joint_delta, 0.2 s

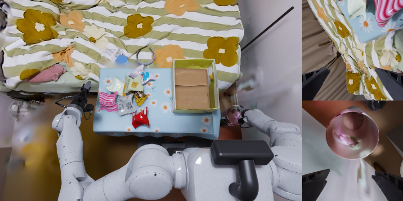R joints -63 -52 -6 -33 -43 2 11, 302 -493 -197, 29 -29 -91, 71 70 0, 79. L joints 138 -34 -124 -85 66 -27 9, 372 559 168, 86 -8 -51, -39 54 -75, 79. Camera 80 203 1061, 24 0 -97, 1 -100 0

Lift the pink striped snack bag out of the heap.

R500500500500500500500501 L507553536554597429598500
